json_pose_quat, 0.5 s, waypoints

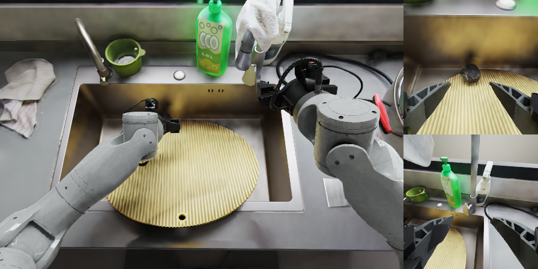R 468 -204 393, 81 12 -58, 15 -99 1, 79. L 503 104 125, 55 -1 -84, -1 -100 0, 79. Camera 98 -30 922, 42 0 -91, 0 -100 0
{"right": {"position": [0.468, -0.204, 0.393], "rotation": [0.030, -0.885, -0.069, -0.460], "gripper": 0.079}, "left": {"position": [0.503, 0.104, 0.125], "rotation": [0.003, 0.959, -0.004, 0.285], "gripper": 0.079}}

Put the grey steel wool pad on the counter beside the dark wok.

{"left": {"position": [0.556, 0.100, 0.046], "rotation": [0.000, 0.960, -0.002, 0.281]}}
